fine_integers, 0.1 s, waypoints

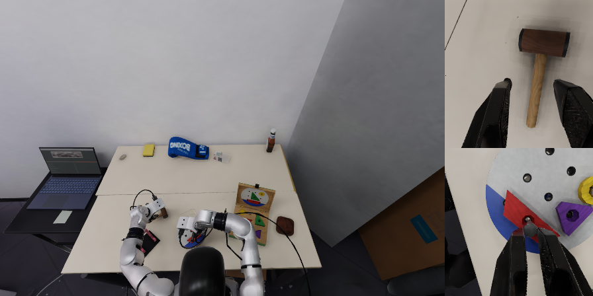R 252 72 124, 4 29 -96, 98 -18 -1, 11. L 382 296 70, 43 -11 -90, -77 -56 -30, 35. Camera -62 -44 1023, 69 -2 -73, -3 -100 0
25214,7158,12397,-22471,-18772,-3242,1103,38237,29585,6980,-25966,14134,-6683,3533

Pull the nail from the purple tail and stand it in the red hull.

25107,7077,11743,-22385,-18873,-3240,0,38232,29567,7014,-25970,14204,-6622,3590
